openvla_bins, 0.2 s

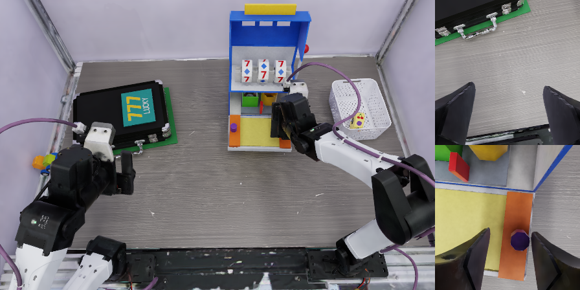R 196 -59 1010, -4 -36 93, 100 -4 2, 47. L -238 56 801, 13 -43 89, 99 11 -9, 77. Camera 970, -2 -49 -87

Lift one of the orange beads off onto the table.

126 129 132 129 126 125 136 128 128 128 128 128 128 226
